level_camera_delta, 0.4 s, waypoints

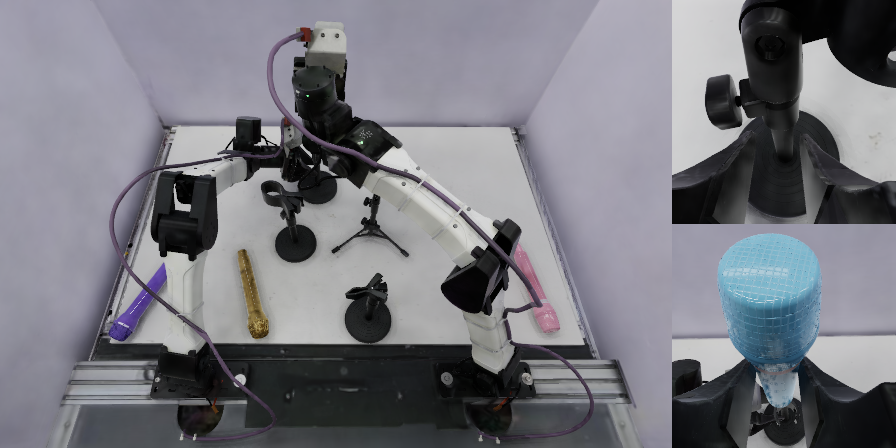R -34 442 571, -4 7 100, 100 8 3, 33. L -69 760 641, 94 27 21, 21 2 -98, 35. Camera 858, 0 86 52, 100 0 0

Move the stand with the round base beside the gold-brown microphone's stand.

R500500500500500500467 L512516502494497503501
